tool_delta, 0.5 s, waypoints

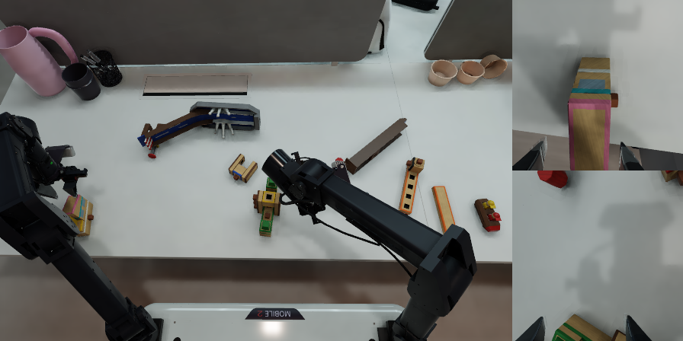R 101 743 333, 20 88 42, 24 37 -90, 54. L -536 751 327, -3 98 -19, 99 6 11, 49. Camera 865, -4 89 46, 100 4 0

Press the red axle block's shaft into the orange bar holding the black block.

R581562532495556448501 L500501497500501500501
